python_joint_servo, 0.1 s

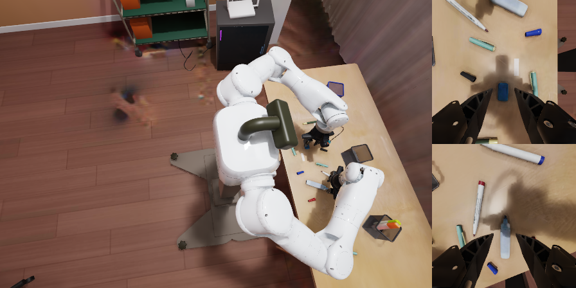R joints -35 -54 20 -91 152 14 -89, 409 -121 53, 0 0 -100, -44 -90 0, 44. L joints 33 -49 -15 -96 3 50 -70, 393 93 52, 0 -17 -98, -100 1 0, 44. Camera -130 -199 1060, 4 33 -94, 99 -13 0
right.servo_j([-0.606, -0.940, 0.356, -1.581, 2.656, 0.237, -1.548])
right.gripper.move(0.044)
left.servo_j([0.574, -0.862, -0.258, -1.681, 0.059, 0.864, -1.220])
left.gripper.move(0.044)

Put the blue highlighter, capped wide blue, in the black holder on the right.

right.servo_j([-0.627, -0.942, 0.341, -1.571, 2.632, 0.235, -1.519])
right.gripper.move(0.045)
left.servo_j([0.589, -0.874, -0.245, -1.648, 0.062, 0.818, -1.207])
left.gripper.move(0.045)
